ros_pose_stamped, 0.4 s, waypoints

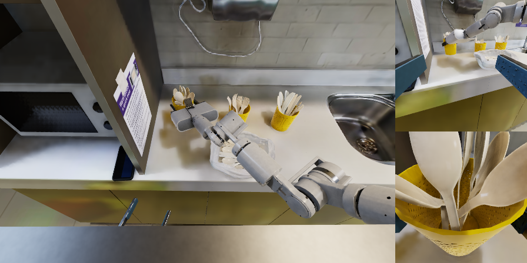R 668 60 108, 86 37 -35, 40 -92 1, 92. L 215 129 136, 95 -32 1, -32 -95 0, 94. Base. Head 0 52. Camera 60 -1 681, 62 0 -78, -1 -100 0
right_pose: {position: {x: 0.6675, y: 0.0602, z: 0.1083}, orientation: {x: -0.805, y: -0.170, z: -0.557, w: 0.114}}
right_gripper: {position: 0.0915}
left_pose: {position: {x: 0.2152, y: 0.1287, z: 0.1356}, orientation: {x: 0.695, y: -0.116, z: 0.700, w: 0.117}}
left_gripper: {position: 0.0940}
base: {forward: 0.0000, left: 0.0000, turn_left: 0.000}
head: {pan: 0.000, tilt: 0.900}

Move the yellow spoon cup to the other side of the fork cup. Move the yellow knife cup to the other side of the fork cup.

right_pose: {position: {x: 0.6676, y: 0.0642, z: 0.0803}, orientation: {x: -0.805, y: -0.170, z: -0.557, w: 0.114}}
right_gripper: {position: 0.0809}
left_pose: {position: {x: 0.1758, y: 0.2289, z: 0.1356}, orientation: {x: 0.702, y: -0.059, z: 0.706, w: 0.063}}
base: {forward: -0.0001, left: -0.0002, turn_left: 0.000}
head: {pan: 0.000, tilt: 0.897}
